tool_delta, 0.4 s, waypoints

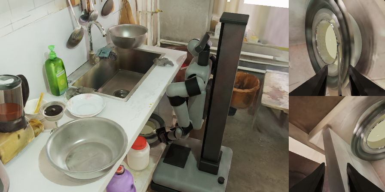R 292 1338 1812, -29 94 15, -88 -20 -44, 32. L 110 1445 1611, -24 58 78, 30 81 -51, 31. Camera 1618, 0 56 83, 100 0 0

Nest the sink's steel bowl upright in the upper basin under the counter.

R500500500500500500501 L500500500499500500509
